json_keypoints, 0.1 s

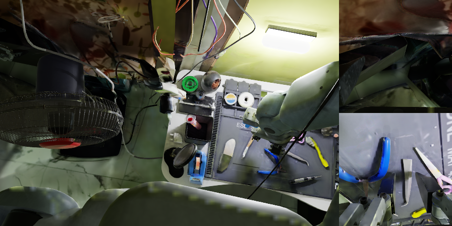R 293 -290 17, -11 -39 -91, 97 -25 -1, 28. L 424 564 161, 50 -30 -82, -51 -86 0, 101. Camera 107 36 974, 23 5 -97, 21 -98 0
{"right": {"points": [306.0, -243.0, 126.9, 269.9, -284.2, 17.5, 316.3, -296.1, 17.1]}, "left": {"points": [364.1, 599.4, 259.0, 392.9, 511.7, 161.2, 454.5, 616.3, 160.9]}}

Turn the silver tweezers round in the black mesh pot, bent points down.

{"right": {"points": [306.7, -244.9, 123.1, 270.3, -286.0, 13.6, 318.0, -298.1, 13.3]}}
